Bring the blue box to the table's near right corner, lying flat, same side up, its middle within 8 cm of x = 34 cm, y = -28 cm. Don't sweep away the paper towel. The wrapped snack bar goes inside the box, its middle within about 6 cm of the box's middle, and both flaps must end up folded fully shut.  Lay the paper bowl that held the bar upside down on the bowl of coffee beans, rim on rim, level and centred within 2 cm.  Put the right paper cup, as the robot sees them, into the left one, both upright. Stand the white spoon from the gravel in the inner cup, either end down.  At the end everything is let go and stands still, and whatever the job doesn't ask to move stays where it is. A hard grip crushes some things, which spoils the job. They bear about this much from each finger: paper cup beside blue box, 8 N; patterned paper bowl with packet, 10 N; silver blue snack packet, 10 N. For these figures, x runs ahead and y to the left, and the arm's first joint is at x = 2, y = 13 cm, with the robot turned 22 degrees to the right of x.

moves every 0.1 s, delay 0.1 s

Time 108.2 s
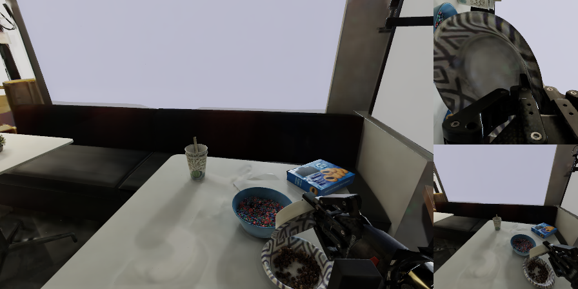C523 R544561337472501596499400500010e595446278

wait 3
R500498500
hold
hold
R500504502
R499509504
R498523508
R497536512
R496540511
R495540509
R494535503500498503500
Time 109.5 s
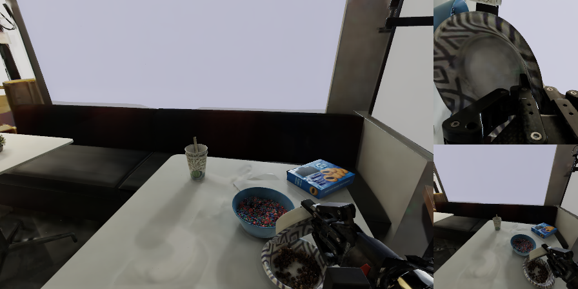C523 R545569340473501596497400500010e591451276

R494530498500498503500
R496525493500498503500
R498522491500498503500
R500518489499499503500
R502515488
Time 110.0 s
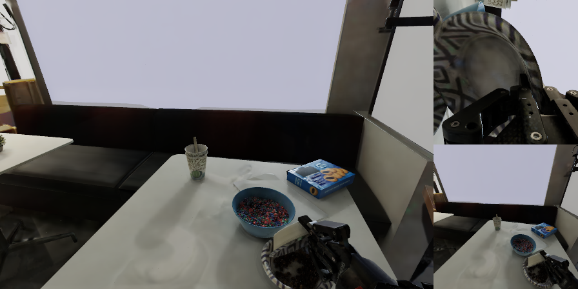C523 R545578338471501596497400500010e587459273

R503512489494500501500
R502510491490500500500
R502508493485500498500
R503507494480501497500
R504506494477500495508
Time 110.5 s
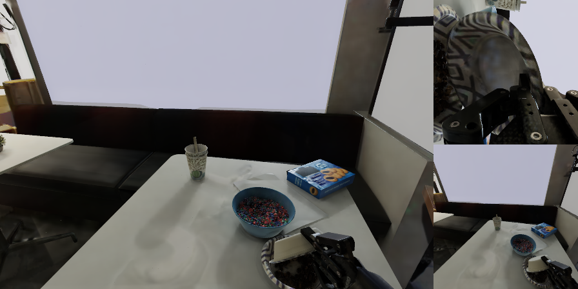C523 R545582334471508596497400507011e587459274

R503503495476499494508
R502502493475498493514
R503498494477497493508
R503496495478497493515
R503496495478497494509
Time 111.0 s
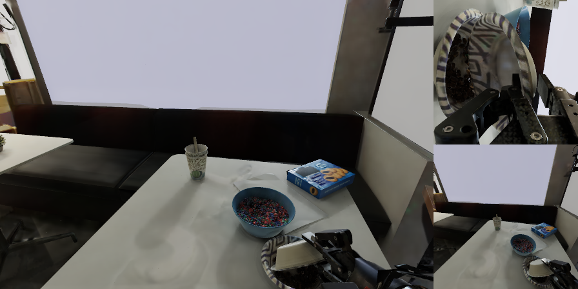C523 R546585331475535590490406534028e591446284

R503498496479497494516
R503500496481496495509
R504506497483496495523
R505511496484497496516
R505516495485497496529
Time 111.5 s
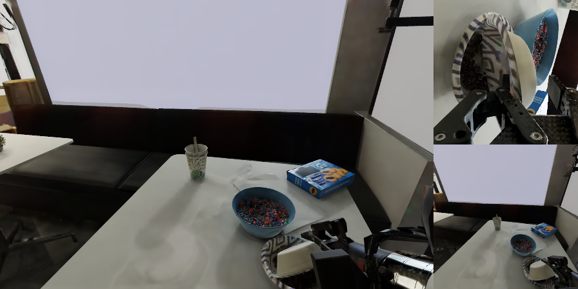C523 R546587329477557579484418555053e595437295

R505519494486497496520
R505519494486497496527
R505520493486497495521
R505520494487498495512
R505519495488498496500
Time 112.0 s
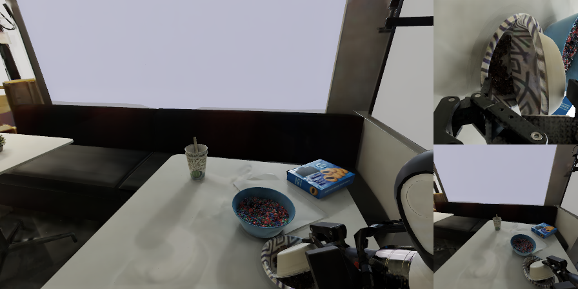C523 R547593326479570569480428567086e594437299

R505519496489498496500
R505519496490498496500
R505518497491498497500
R504517497492498497500
R503514498494498498500
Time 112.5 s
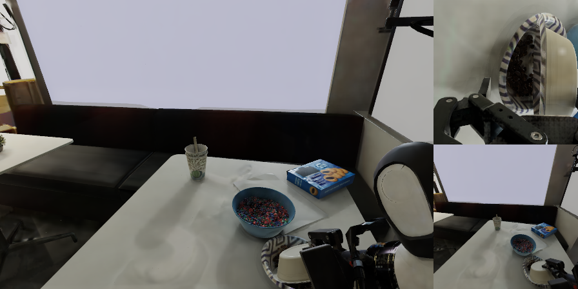C523 R548599323482579558478439576089e593437302

R503512499496498498500
R501509501498498499500
R500507501
R500506501
R500506501
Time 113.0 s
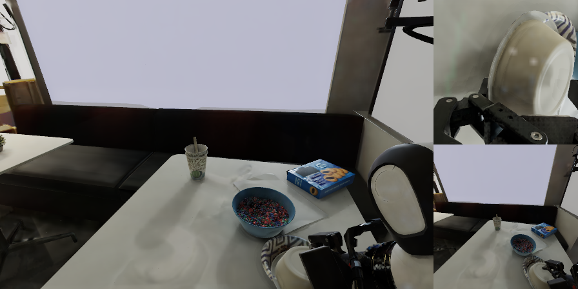C523 R549601323483581556476442578089e591438303

R500505502
R500503501
R500502500
hold
hold
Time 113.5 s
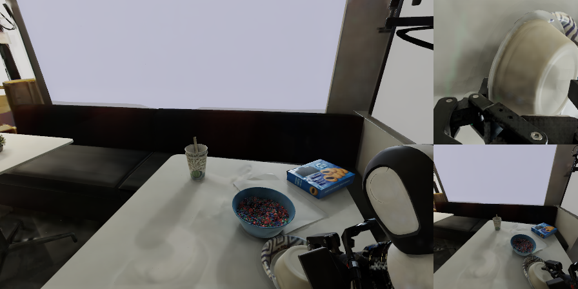C523 R549602323483582555474443578089e591439303

hold
hold
R499500503
R498502506
R497503510
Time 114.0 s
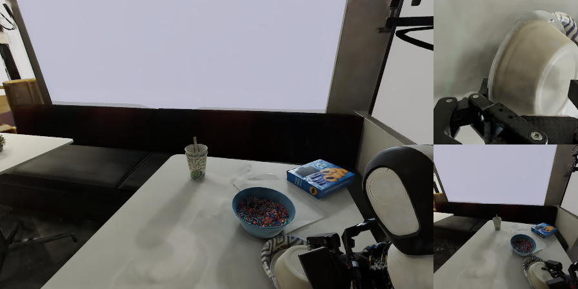C523 R548602323483582555475443578089e590439303

R497504512
R497504514
R496504514
R496504513
R496503513
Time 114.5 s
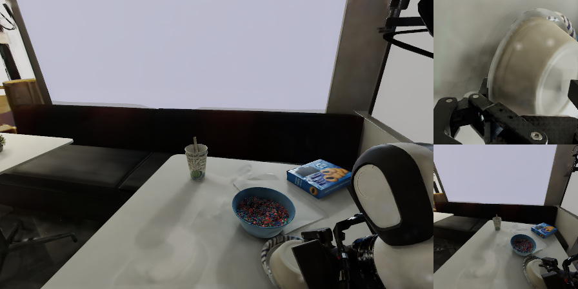C523 R547603327482582555475442578089e589440304

R497502511502500500500
R497502509503500501500
R498501506
R498500504
R499499504
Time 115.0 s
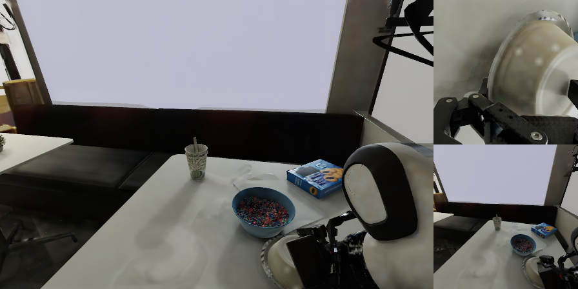C523 R546604330482581555475442578089e588441305

R499499504
R499499503
R499499503
R499499503
R499499501
hold
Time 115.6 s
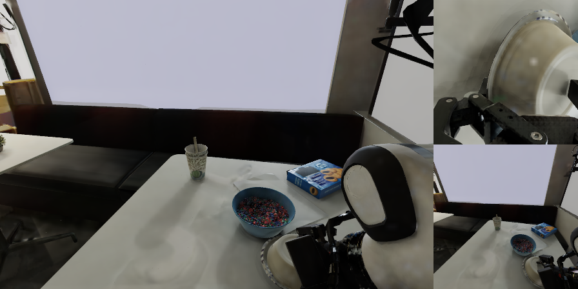C523 R546604331482581556476441577089e588441305

hold
hold
hold
hold
hold
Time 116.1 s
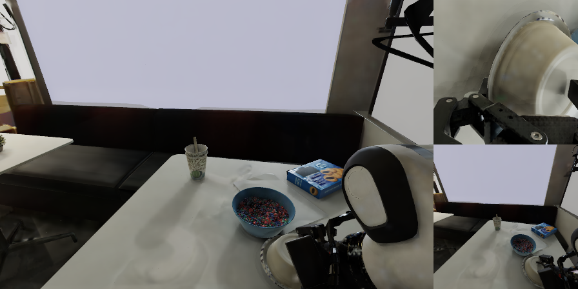C523 R546604331482580557476440576089e588441304

hold
R502498495
R504497491501501500500
R505493486
R507489483
R505475486497507498500
R503460490493511497500
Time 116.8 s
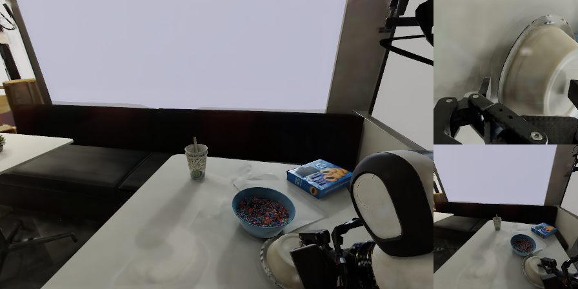C523 R546603327481580558476440576089e589440304

R501452499489513497500
R501449504486514497500
R504455509484514497500
R505461511483514498500
R505467511482514498500
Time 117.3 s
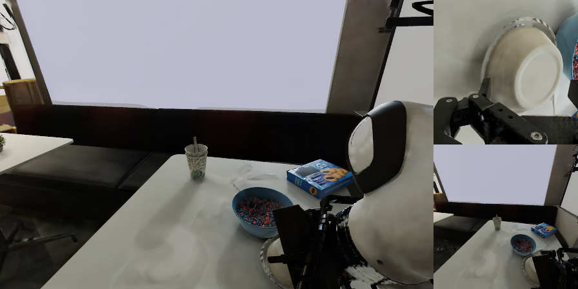C523 R544591327493586551490448585089e598432309

R505470511482514499500
R504473509482513500500
R502474509483512500500
R502478506486509501500
R502481503489506501500
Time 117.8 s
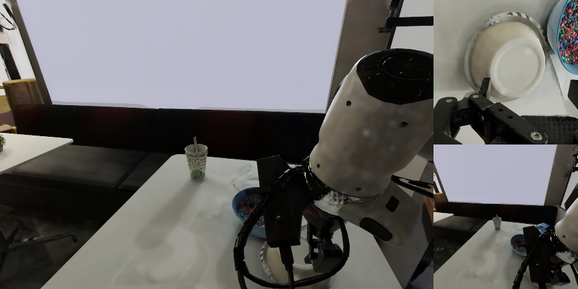C523 R543582332503594535507465593089e607426317

R503487500492502501500
R503491497494500501500
R503493497495499501500
R502494497496499501500
R502494498496499502500
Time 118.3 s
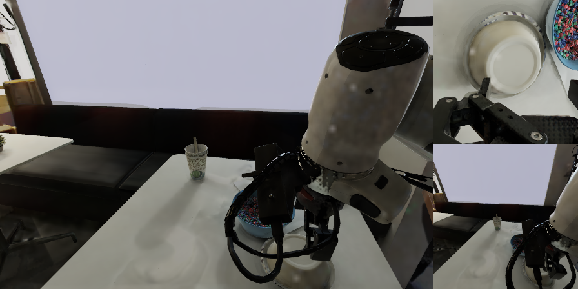C523 R544580333505595530511469595089e610425318

R501493498496500502500
R502494499497499501500
R502495500
R501497500
hold
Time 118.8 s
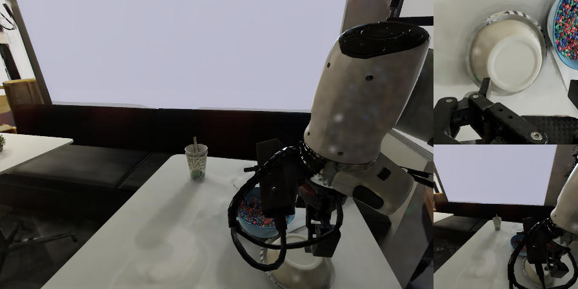C523 R544578333504596527511472596089e612424319

hold
hold
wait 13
R498500500
hold
hold
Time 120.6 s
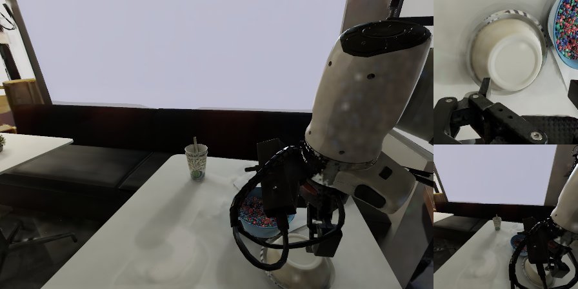C523 R544579333504596527510473596089e613424319

hold
hold
hold
hold
hold
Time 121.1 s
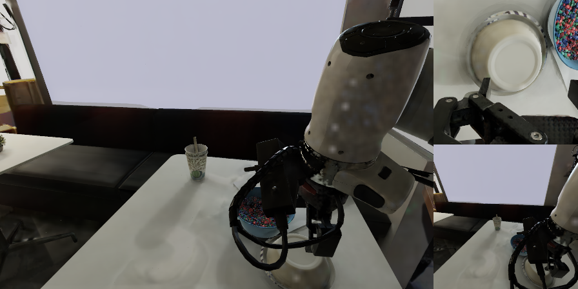C523 R544578333503596527510473596089e612424319

done
